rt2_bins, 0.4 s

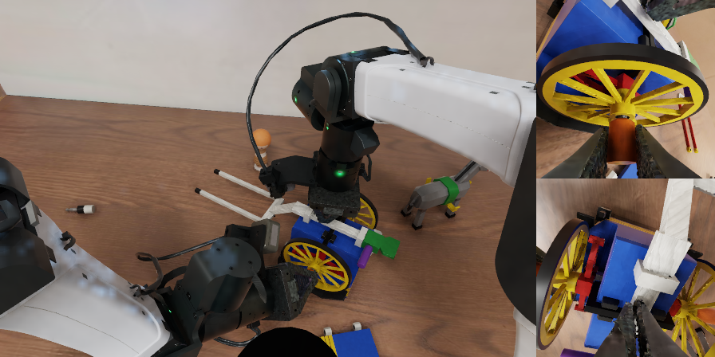R 334 -69 130, 2 0 -100, 100 -5 2, 0. L 245 -41 82, 57 -71 -42, -26 -64 72, 18. Camera -25 2 567, 70 4 -71, 9 -100 3

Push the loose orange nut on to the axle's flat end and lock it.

0 128 128 128 128 128 128 255 130 126 131 127 125 122 222
